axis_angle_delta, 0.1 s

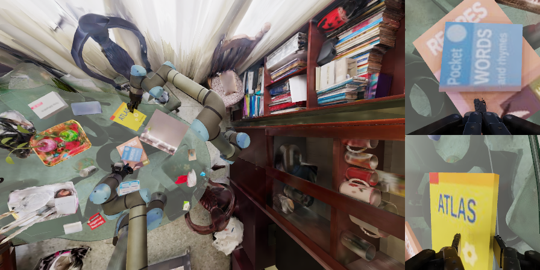R 669 82 31, -26 61 -75, 29 -69 -66, 45. L 371 361 64, 11 -13 -98, -77 -64 0, 0. Camera 367 -52 996, -17 -16 -97, -59 -77 23

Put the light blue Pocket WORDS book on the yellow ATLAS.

right position: 0.3 -0.6 0.6; rotation: -0.93 -0.38 0.00 3.5; gripper: 4.6
left position: 0.0 0.0 0.0; rotation: -0.18 -0.22 0.96 0.1; gripper: 0.0
